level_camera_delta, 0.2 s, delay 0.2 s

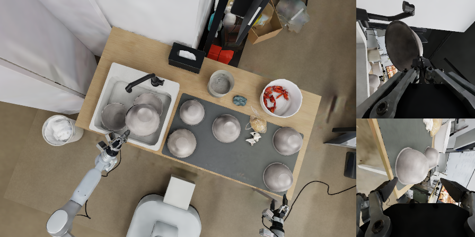R 569 1216 -337, 35 54 76, 22 -84 50, 101. L -238 1066 24, 61 -55 57, -41 -83 -37, 7. Camera 1324, 1 100 8, 100 -1 0

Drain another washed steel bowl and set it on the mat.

R500500500500500500499 L577507473495507507493
